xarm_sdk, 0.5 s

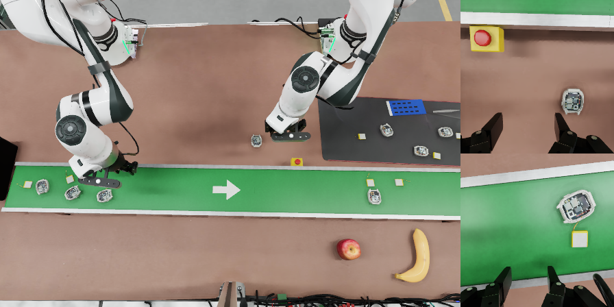R 595 -360 134, 1 -3 -100, -11 -99 3, 49. L 446 197 113, -2 -1 -100, 1 -100 1, 67. Camera 859 22 1055, -33 -1 -94, 0 100 -2
right.set_servo_cartesian([594.6, -359.7, 133.8, 178.3, -0.5, -6.3])
right.set_gripper_position(462)
left.set_servo_cartesian([446.3, 196.5, 112.6, 179.6, 1.4, 0.6])
left.set_gripper_position(632)

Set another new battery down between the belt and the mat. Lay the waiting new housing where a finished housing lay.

right.set_servo_cartesian([614.4, -417.3, 138.7, 180.0, -0.2, -6.2])
right.set_gripper_position(468)
left.set_servo_cartesian([441.7, 132.5, 71.4, 180.1, 0.4, 1.1])
left.set_gripper_position(625)
